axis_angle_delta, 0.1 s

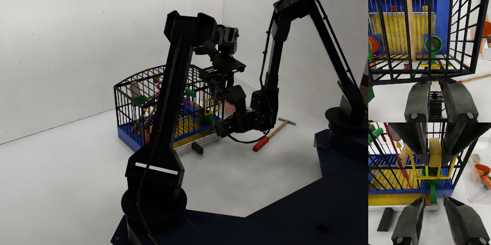R 324 -122 58, 90 1 -44, 1 -100 0, 33. L 330 -119 152, 13 1 -99, 4 -100 0, 12. Camera -485 553 668, 72 -48 -50, -56 -83 0

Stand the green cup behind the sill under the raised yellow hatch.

right position: -2.4 0.2 1.1; rotation: -0.23 0.13 0.97 0.9; gripper: 3.4
left position: -0.3 0.4 -1.3; rotation: 0.80 0.59 -0.02 1.6; gripper: 0.0
